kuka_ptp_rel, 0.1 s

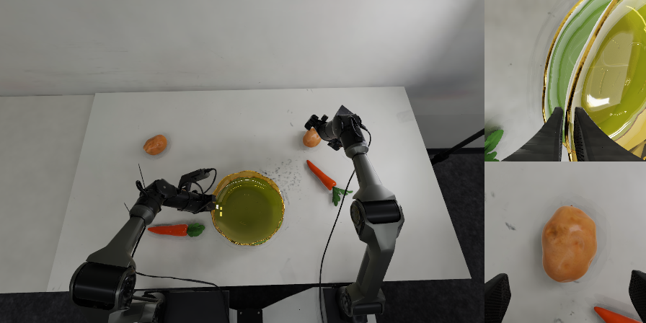R joints 2 127 -112 0 57 41, 538 -271 117, 38 2 -92, -56 -79 -25, 92. L joints -9 97 -55 -45 54 15, 290 125 92, 3 -55 -83, 5 -83 55, 7. Camera 76 28 941, 40 -1 -91, -3 -100 0

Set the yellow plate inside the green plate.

R: GRIP(92.9)
L: PTP_REL {A1 0.04, A2 0.14, A3 -0.23, A4 0.04, A5 0.13, A6 -0.07}
L: GRIP(0.0)
